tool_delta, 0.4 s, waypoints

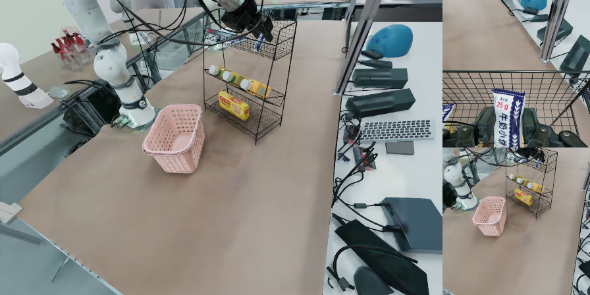R 122 261 750, 51 74 43, 65 0 -76, 33. Camera 655, -9 75 66, 99 12 0

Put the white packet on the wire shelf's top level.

R500500500500500500521
